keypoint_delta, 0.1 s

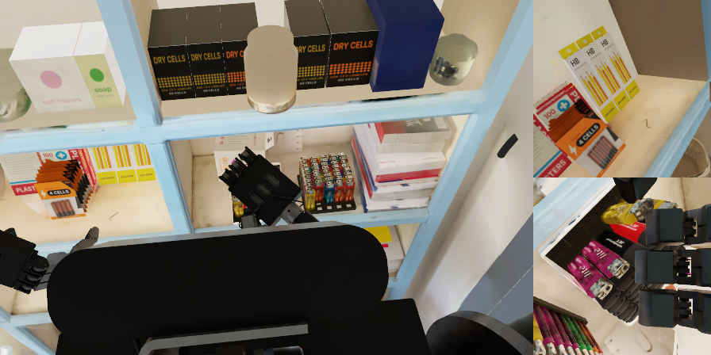R -67 863 619, 6 92 38, 15 36 -92, 9, tips -111 -72 125, -92 -89 117, -64 -102 117, -42 -121 111. L -507 799 497, -6 35 93, 100 -1 7, 114, tips -112 41 144, -161 174 130, -136 196 129, -109 216 122. Camera 950, -2 78 63, 100 2 0

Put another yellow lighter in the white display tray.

R499506506497502496496499504t500500500i500500500m500500500r500500500 L500500500500500500500500500t500500500i500500500m500500500r501499500
